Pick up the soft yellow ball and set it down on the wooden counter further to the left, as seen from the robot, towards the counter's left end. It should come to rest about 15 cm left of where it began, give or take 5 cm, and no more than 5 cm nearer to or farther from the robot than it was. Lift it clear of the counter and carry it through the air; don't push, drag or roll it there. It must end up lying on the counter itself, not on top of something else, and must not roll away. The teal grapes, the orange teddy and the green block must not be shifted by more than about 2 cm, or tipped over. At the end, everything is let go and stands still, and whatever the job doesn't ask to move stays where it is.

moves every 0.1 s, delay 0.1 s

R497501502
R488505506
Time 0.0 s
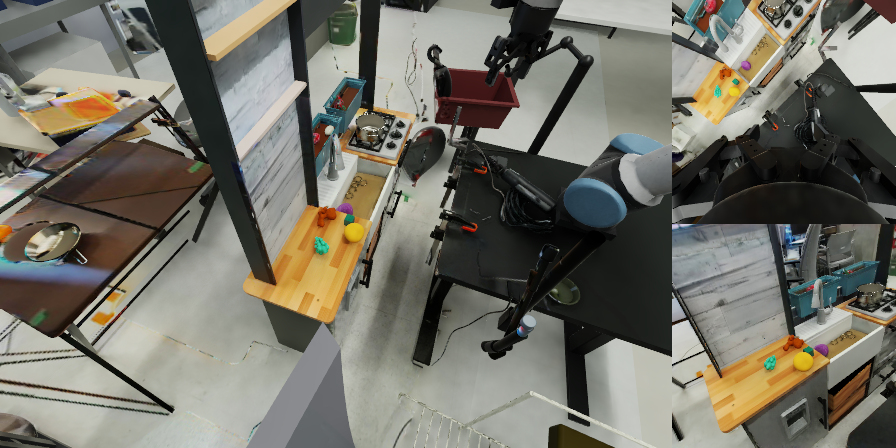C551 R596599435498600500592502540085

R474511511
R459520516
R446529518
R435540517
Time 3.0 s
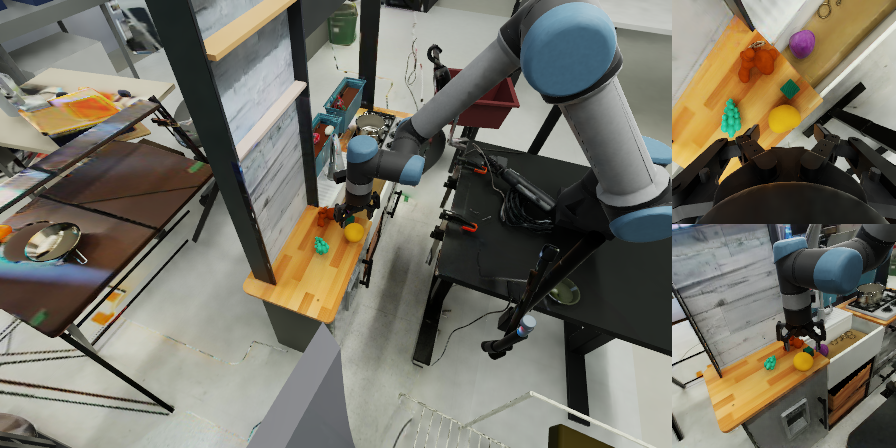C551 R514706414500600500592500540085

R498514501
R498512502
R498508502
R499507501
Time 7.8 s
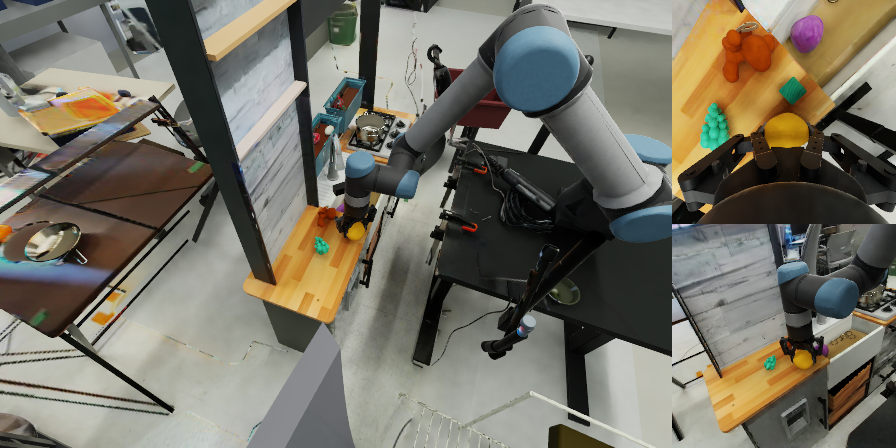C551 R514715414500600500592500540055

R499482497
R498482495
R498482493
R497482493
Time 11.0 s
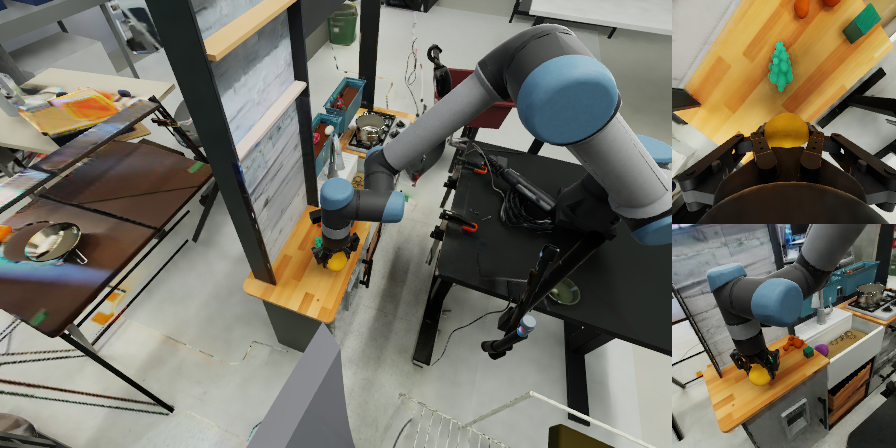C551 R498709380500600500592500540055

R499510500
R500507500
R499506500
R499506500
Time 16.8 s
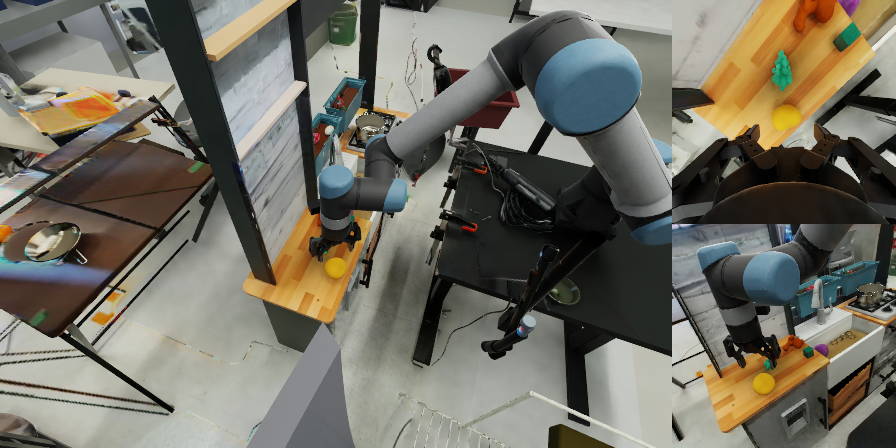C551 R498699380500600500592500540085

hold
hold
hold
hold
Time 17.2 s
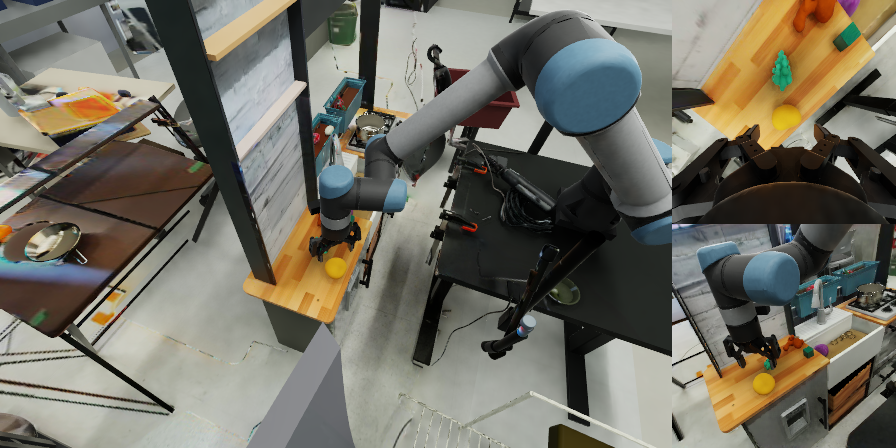C551 R498699380500600500592500540085

done
